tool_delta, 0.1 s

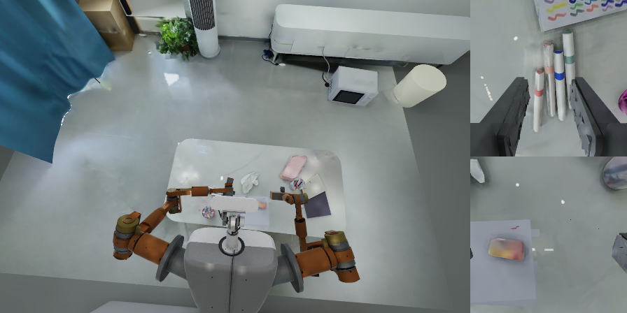R 309 1356 223, 2 96 27, 100 0 -8, 84. L -51 1468 252, -7 100 0, -26 -1 -97, 22. Camera 1591, 1 94 34, 100 -1 0

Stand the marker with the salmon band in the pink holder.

R496497501500499500500 L512496529499483492499
